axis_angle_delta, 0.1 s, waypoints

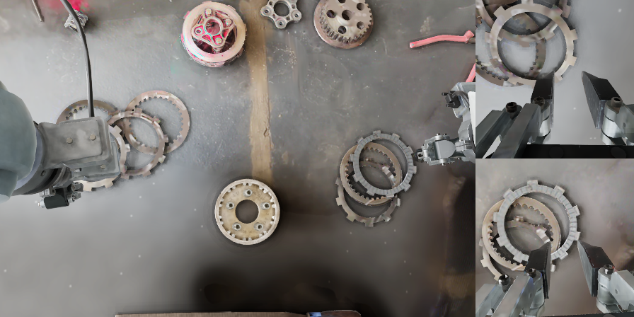R 450 -273 82, 1 1 -100, 35 -94 0, 27. L 292 231 82, 0 0 -100, -92 -40 0, 26. Camera 280 52 699, 15 -6 -99, 23 -97 10

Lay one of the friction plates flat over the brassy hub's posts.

right position: 0.2 -0.2 0.0; rotation: -0.02 -0.93 -0.37 0.9; gripper: 2.5
left position: 0.1 0.2 -0.1; rotation: 0.81 -0.20 -0.56 0.4; gripper: 2.5
